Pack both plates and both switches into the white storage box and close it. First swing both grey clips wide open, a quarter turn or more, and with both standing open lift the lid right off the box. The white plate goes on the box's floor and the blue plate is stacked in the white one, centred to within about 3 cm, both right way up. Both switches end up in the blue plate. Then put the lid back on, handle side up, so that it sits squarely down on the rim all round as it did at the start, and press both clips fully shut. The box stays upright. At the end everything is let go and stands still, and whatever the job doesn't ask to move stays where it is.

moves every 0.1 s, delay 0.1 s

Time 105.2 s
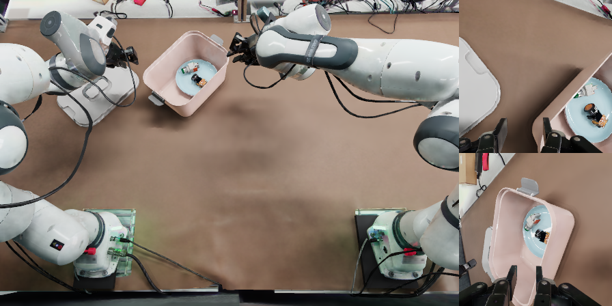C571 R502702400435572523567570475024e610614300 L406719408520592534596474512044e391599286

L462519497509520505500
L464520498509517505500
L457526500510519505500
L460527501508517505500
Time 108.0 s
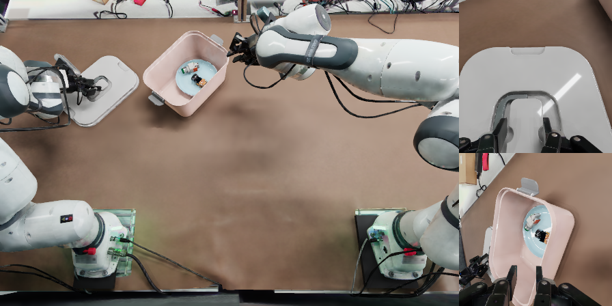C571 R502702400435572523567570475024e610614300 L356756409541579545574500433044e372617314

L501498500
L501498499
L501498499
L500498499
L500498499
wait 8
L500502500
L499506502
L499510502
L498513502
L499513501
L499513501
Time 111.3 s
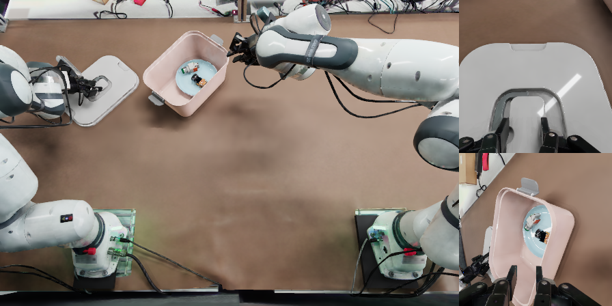C571 R502702400434572523567570475024e610614300 L356759410542579545574500433039e371620316

L500499499500500500481
L500500499500500501486
L500500499500500501486
L500500499500500501487
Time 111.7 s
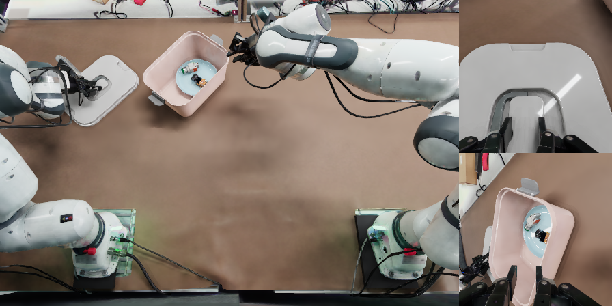C571 R502702400434572523567570475024e610614300 L356759410542578546574500433032e371619315

L501491498500500501487
L501483498500500501487
L504467497
L506451497
L516432495
L525419491
L534414486497499500490
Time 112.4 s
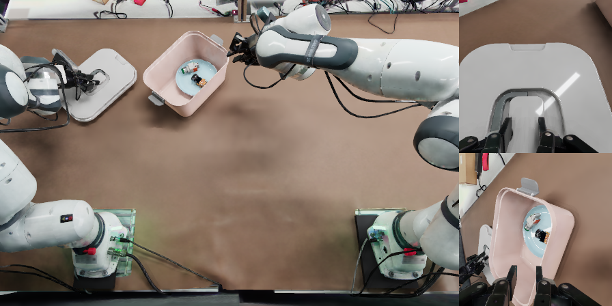C571 R502702400434572523567570475024e610614300 L357749413542577547574501432032e372615311

L538414482497499500490
L535425480497499501490
L531437479497499501490
L529454480496499501490
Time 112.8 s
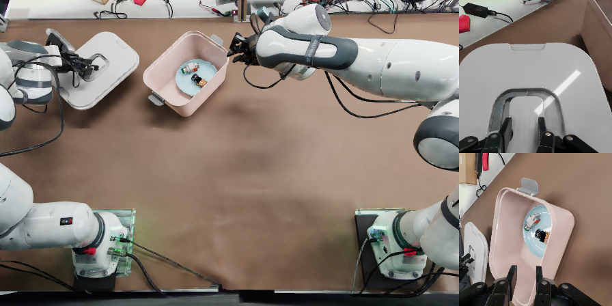C571 R502702400434572523567570475024e610614300 L367727414543577548573501432032e377605299

L528467481496499501490
L540477484496498501490
L553482486497498502490
L571484487497498502490
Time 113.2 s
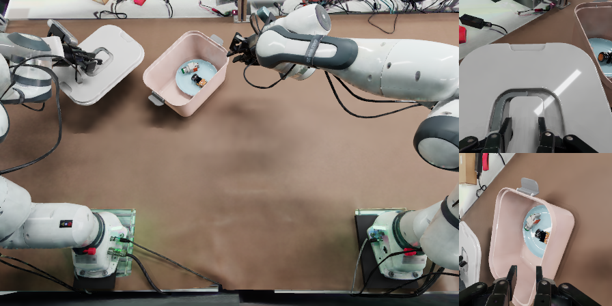C571 R502702400434572523567570475024e610614300 L376718413543577547574500432032e380601292

L584483488498498502490
L591482488498498501490
L591481489499497500490
L590481490499497500490
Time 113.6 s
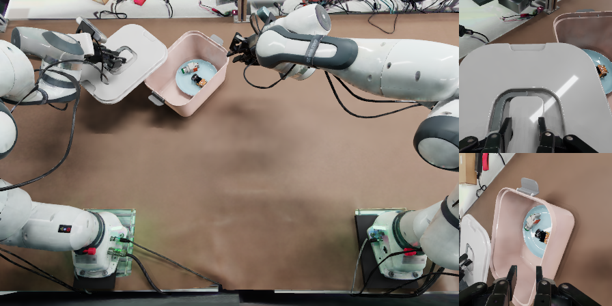C571 R502702400434572523567570475024e610614300 L402716413542579546574500432032e386600289

L587481492500496500490
L586482493500496500490
L586482496500497500490
L580483500
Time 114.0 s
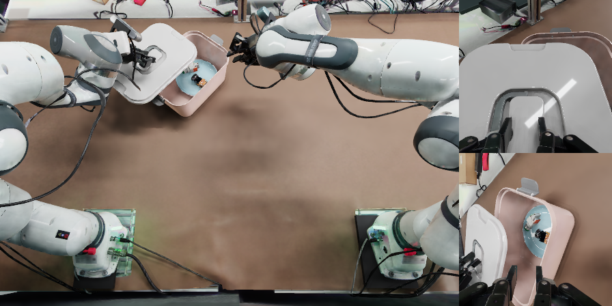C571 R502702400434572523567570475024e610614300 L430714411541579546575500434032e393600288

L574486504
L560497507500497501490
L549506509500497501490
L532520509501497501490
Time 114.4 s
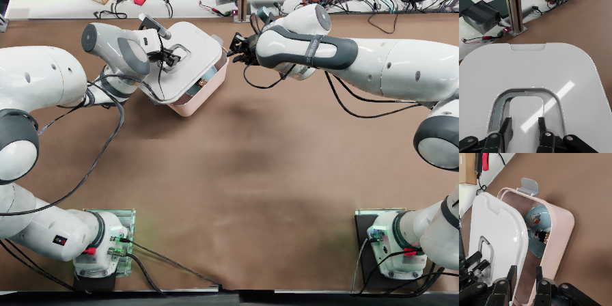C571 R502702400434572523567570475024e610614300 L453711410541579546575499434032e398601289

L521529509
L511527509
L506522508
L502509509
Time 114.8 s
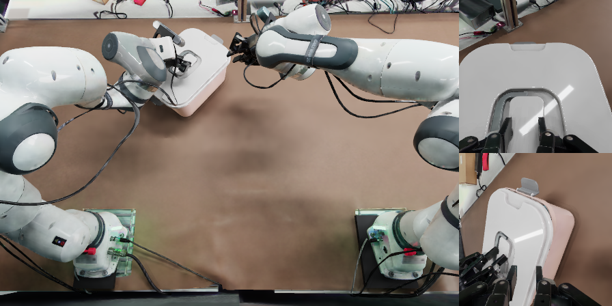C571 R502702400434572523567570475024e610614300 L459720410540580546576499435032e403605294

L501498509
L501494508
L501495506
L502495505
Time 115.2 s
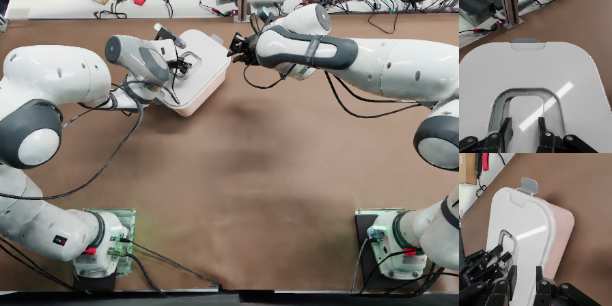C571 R502702400434572523567570475024e610614300 L459722411539579546577499436032e403606297

L502494505
L502495504
L501496503
L500498502
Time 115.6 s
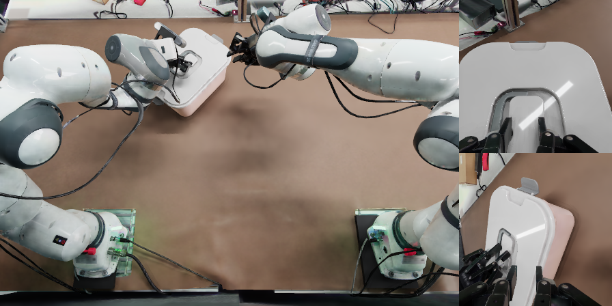C571 R502702400434572523567570475024e610614300 L459721412540579547577500436032e403606297

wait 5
L501503502499500500490
L501507504498500501490
L501510504
L500512503
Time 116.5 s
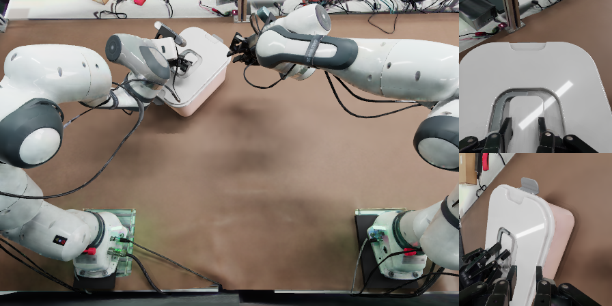C571 R502702400434572523567570475024e610614300 L460722412540579547577500436032e403607298

L500510502
L499506502
L499502502
L499503501
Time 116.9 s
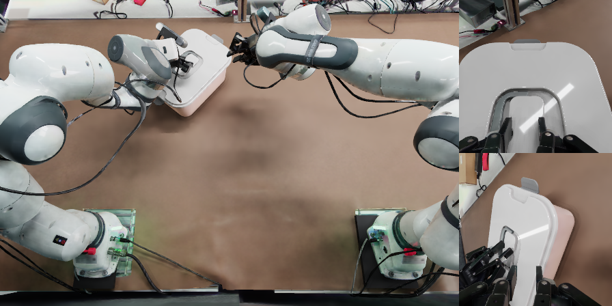C571 R502702400434572523567570475024e610614300 L460724413539579547577499436032e404608299

L499502501
L499502501
L499502501
L499502501
L499503500
L499503499
L499503499
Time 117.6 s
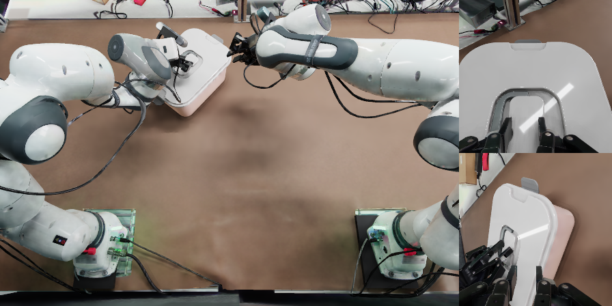C571 R502702400434572523567570475024e610614300 L460724413539579546577500436032e404608299

L499502499
L499501498
L499500496
L499500496
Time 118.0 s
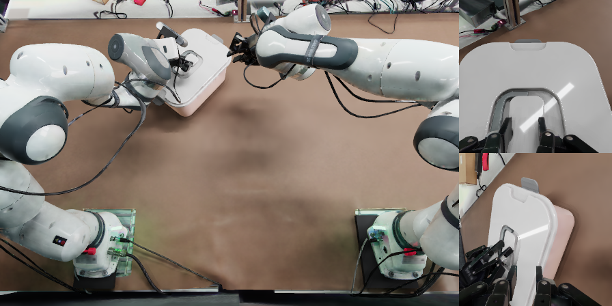C571 R502702400434572523567570475024e610614300 L460724413539580546577500436032e404608299

L499500496
L499499496499500500514
L499499496499500500511
R501504508501500501476 L499499496499500500511
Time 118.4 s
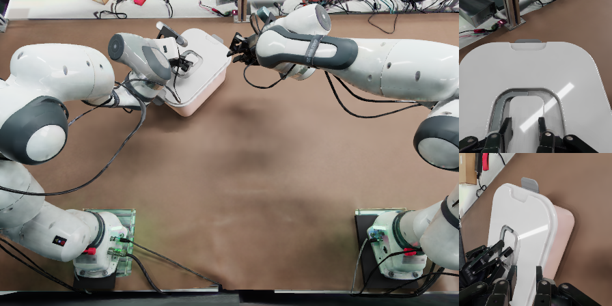C571 R502702400434572523567570475024e610614300 L459724414539580546577500436041e404608299

R503507515502500503476 L500498495
R507515532503501506478 L501491495
R509521546504502509494 L501483495
R512528563505503512500 L498471493
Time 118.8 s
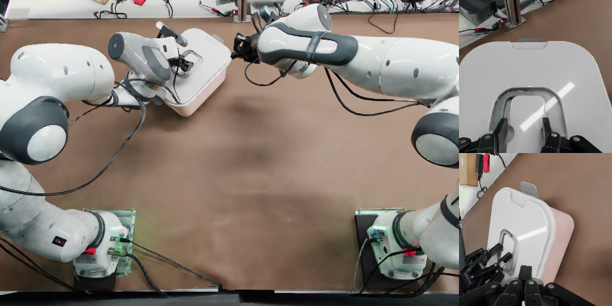C571 R503704404433570524566571476000e611616303 L459724414538580546577500436043e404608299

R513533574506504514500 L496461490
R509536575506505515500 L488463479500502498500
R505537573507506516500 L480469468500503498500
R493543559507507515500 L467481451500505499500
